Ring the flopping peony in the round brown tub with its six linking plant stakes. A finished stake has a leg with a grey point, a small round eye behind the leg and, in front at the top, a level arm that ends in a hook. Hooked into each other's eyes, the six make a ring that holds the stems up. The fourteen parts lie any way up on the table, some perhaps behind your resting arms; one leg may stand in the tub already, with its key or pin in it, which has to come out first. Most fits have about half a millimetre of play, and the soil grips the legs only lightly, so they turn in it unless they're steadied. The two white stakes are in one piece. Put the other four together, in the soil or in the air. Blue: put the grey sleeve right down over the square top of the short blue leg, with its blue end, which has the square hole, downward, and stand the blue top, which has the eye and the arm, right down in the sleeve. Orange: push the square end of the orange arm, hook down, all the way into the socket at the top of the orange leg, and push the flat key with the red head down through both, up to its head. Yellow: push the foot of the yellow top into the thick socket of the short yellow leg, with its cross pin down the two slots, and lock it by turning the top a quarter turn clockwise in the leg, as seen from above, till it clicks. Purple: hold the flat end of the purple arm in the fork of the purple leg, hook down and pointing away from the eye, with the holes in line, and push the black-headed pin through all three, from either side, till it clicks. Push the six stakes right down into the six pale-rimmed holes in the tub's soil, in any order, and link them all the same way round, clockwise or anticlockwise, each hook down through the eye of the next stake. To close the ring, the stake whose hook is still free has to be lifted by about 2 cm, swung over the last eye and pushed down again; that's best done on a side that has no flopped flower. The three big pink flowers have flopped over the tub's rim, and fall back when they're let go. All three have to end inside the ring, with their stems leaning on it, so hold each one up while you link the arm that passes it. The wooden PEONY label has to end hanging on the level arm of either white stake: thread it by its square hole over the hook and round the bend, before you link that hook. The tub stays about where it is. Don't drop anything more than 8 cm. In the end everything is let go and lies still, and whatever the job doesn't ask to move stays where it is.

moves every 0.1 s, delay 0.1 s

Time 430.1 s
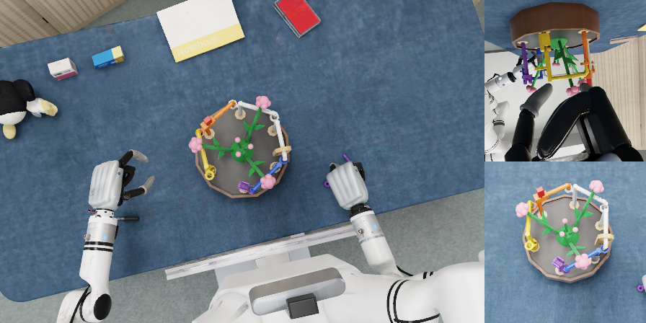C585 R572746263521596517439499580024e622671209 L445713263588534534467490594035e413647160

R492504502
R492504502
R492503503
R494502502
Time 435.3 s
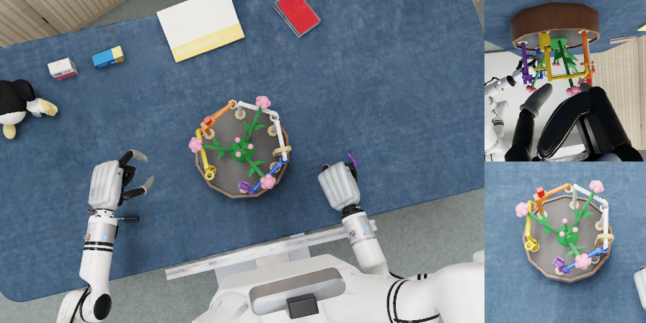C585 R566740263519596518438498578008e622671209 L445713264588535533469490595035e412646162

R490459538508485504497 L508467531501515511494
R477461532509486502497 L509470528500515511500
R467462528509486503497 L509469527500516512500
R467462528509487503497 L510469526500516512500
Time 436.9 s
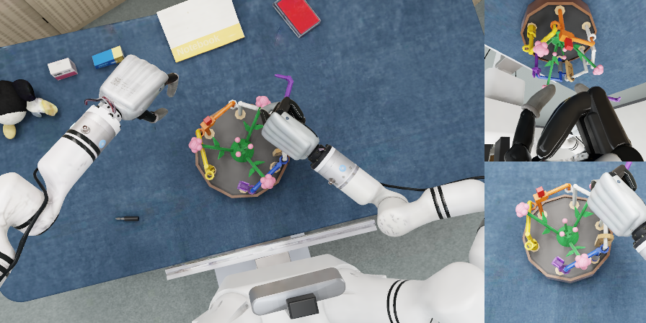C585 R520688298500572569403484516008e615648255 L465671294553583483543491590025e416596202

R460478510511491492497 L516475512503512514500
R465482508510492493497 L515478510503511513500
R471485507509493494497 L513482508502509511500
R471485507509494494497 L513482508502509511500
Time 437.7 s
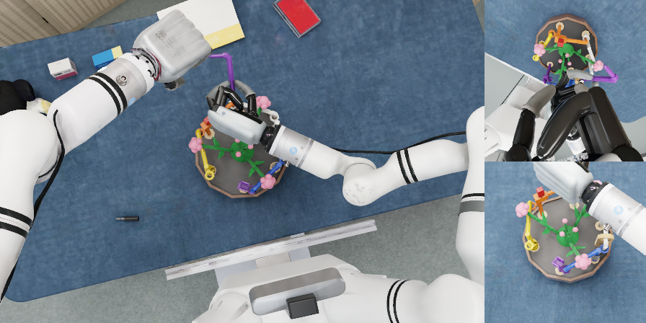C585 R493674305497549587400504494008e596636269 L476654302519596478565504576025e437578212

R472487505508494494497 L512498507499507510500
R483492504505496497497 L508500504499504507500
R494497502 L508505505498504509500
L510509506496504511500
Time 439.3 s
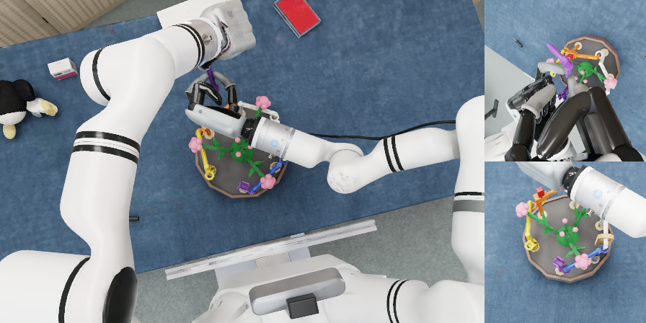C585 R484669306494541591401512488008e589631272 L486658309480593468569536562025e465580227

L498504501
L497506502
L498504502
L499503503
L498505504
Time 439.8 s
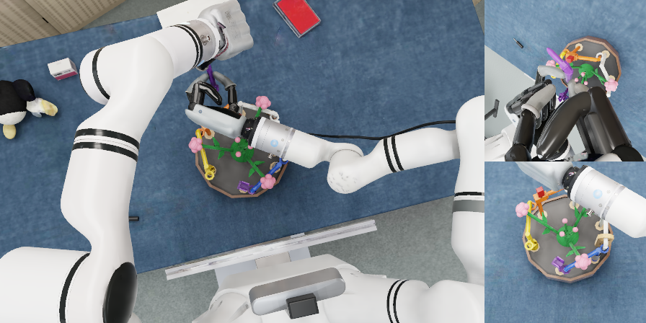C585 R484669306494541591401512488008e589631272 L485660310480593468569537562025e465580227

L498505502501500499500
L498504502
L498504503e503502502
L498503502e505502502
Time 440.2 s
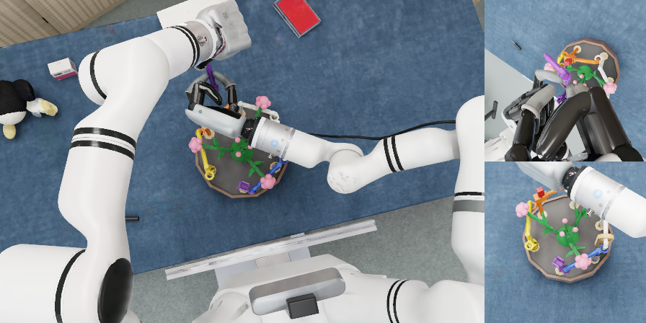C585 R484669306494541591401512488008e589631272 L484662311480593469570536563025e464581228

L499504501
L498506502
L497505501
L499503501
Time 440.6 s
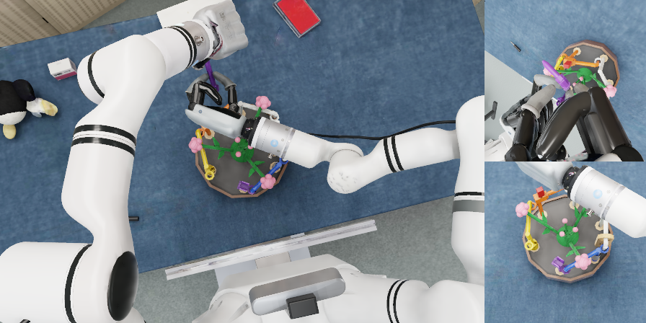C585 R484669306494541591401512488008e589631272 L483663311480593469569536563025e465582229

L499503502
L498504502
L499503502
hold
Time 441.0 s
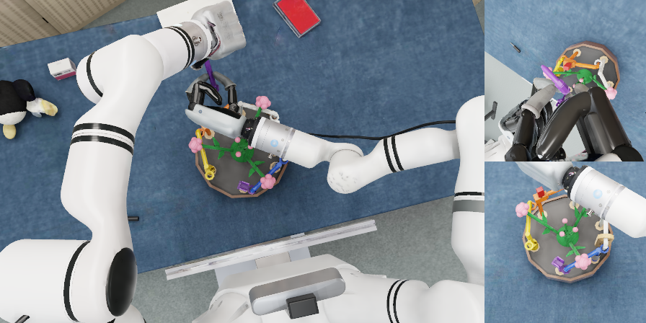C585 R484669306494541591401512488008e589631272 L482664312481593469569536563025e464583230

hold
hold
hold
L500500500500500500478
L500500500500500500478
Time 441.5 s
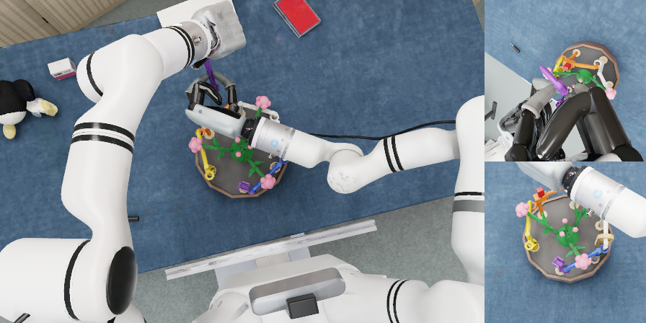C585 R484669306494541591401512488008e589631272 L482665312481593469569535563017e464583230

hold
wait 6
R499500499500500500525
R499500499500500500525
R500500500500500500513
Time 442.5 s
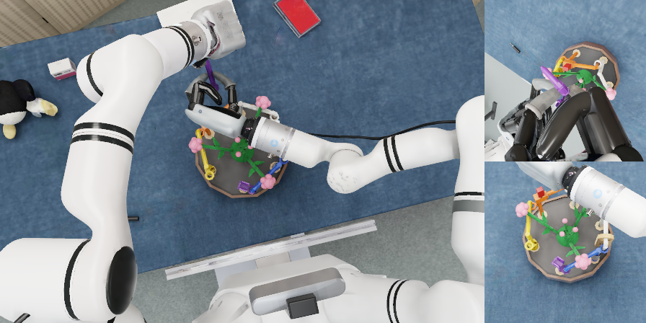C585 R484669306494541591401512488015e589631272 L482665312481593469569535563009e464583230

R500501500499500500505
hold
hold
hold
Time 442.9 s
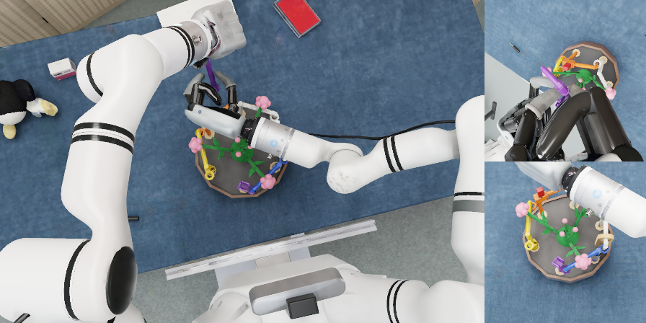C585 R484670306493542591401512488020e589630272 L483665312481593469569535563009e464583230

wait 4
R508490492499501501500
R515480483498501502500
R515479484498501502500
R523494494496502503500
R531507501494502505500
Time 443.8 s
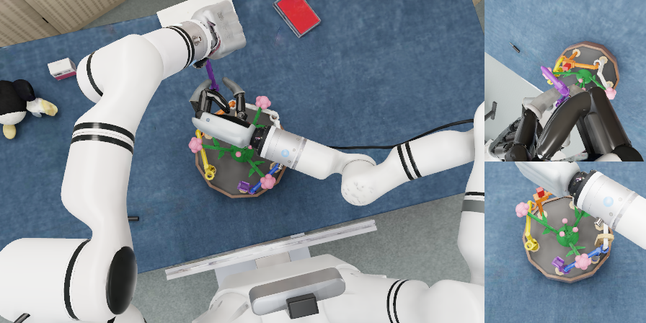C585 R489663301493544589401509488021e594626271 L483665312481593469569535563009e464583230

R536513504494503505500
R523509502497501503500
R522509502497501503500e525512486
R529511502496502504500
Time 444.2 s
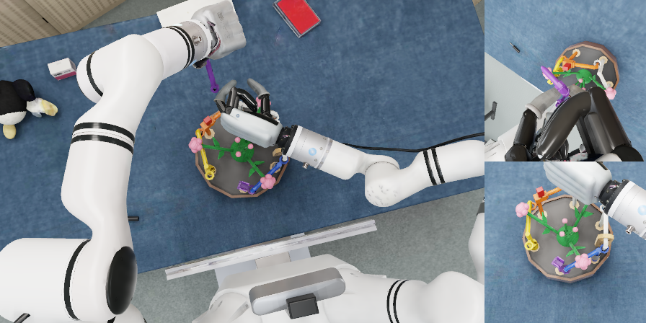C585 R501667302492551586401501490021e606630266 L483665312481593469569535563009e464583230

R535513503495503505500
R523508502498501503500
R523509503498501502500 L500500493501499495497
R529511502495502504500 L501500487503499490497
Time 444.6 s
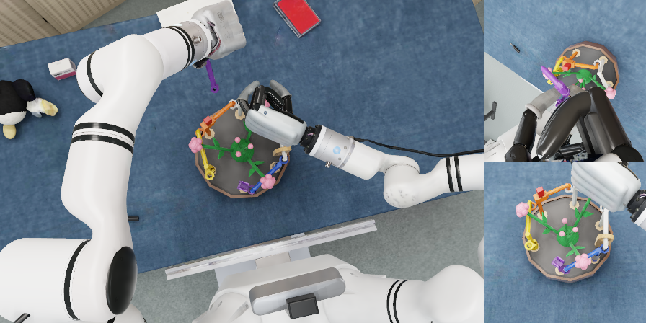C585 R512671302490556582400494492021e616633259 L483665311482593469570535563009e463583229

R536513504495503505500 L499498485503498488497
R524507503498502503500 L500497492502498492497
R524507503499501502500 L500498492502498492497
R529510502496501505500 L501499487503498490497
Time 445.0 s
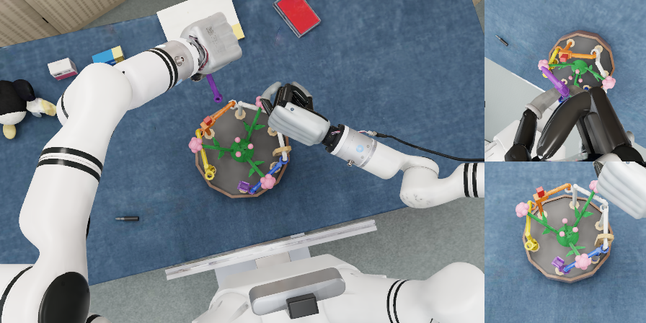C585 R523675303489561579401488495021e623633254 L483665306494596472573523564009e453580224

R536513504496503504500 L499499485503497488497
R523507502498502503500 L499498491502498492497
R509502501 L499499487503497489497
L501499480505498484497
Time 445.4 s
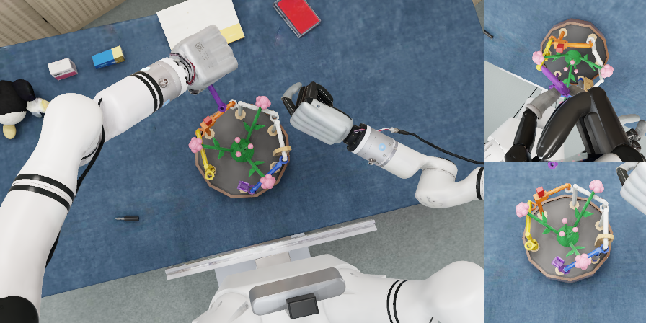C585 R533679304487564576402482498021e626632250 L484665301507597476575511566009e442581218

L500501475503496481497
L499502476503495481497
L500507475503496480497
L500510475503496480497
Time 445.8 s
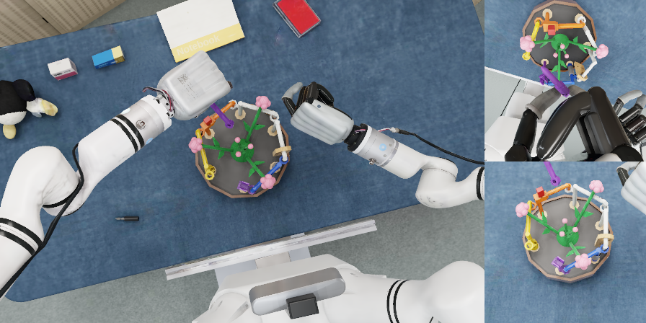C585 R533679304487564576402482498021e626632250 L484666291530594484573488567009e424589210

L502516474503497480497
L502521475503497480497
L502526476503497481497
L502528478503498483497
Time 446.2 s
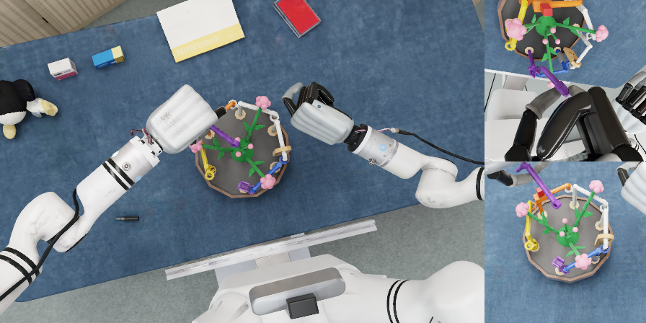C585 R533679304487564576402482498021e626632250 L485673281554583491565465568009e412607203

L501524483502499488497
L501525484502499488497
L502527482504498486497
L502527482503498489497
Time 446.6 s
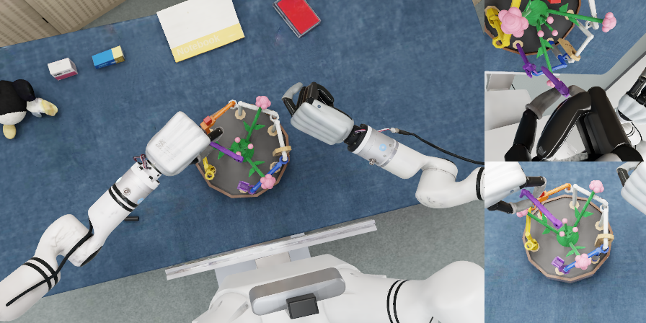C585 R533679304487564576402482498021e626632250 L485684274570571496555450567009e408626199

L503524482503499488497
L502526482503499487497
L503525482502499488497
L503519486503499490497
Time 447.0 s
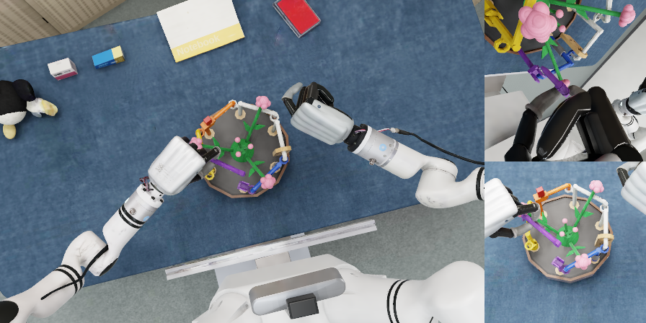C585 R533679304487564576402482498021e626632250 L485695267581559500544439566009e410645195

L502517488503499492497
L502515490502499493497
L501511492501500494497
L501508494501500495497
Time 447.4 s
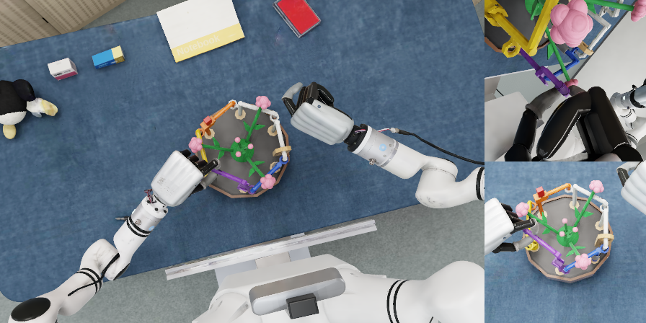C585 R533679304487564576402482498021e626632250 L486702262587549503536432564009e415658193

L501507496
L501507497
L500507498500500499497
L500508498501499498497
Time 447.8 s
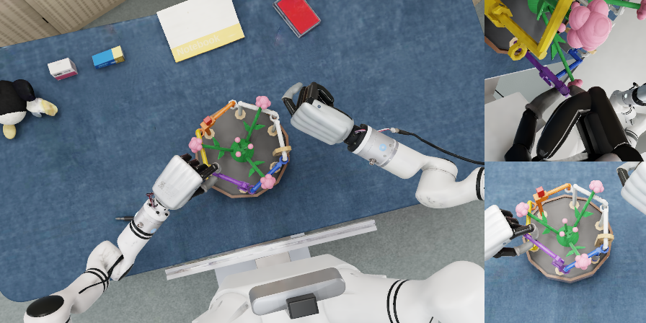C585 R533679304487564576402482498021e626632250 L486705261589546503534430563009e418662193

L501508498
L501505498
hold
hold
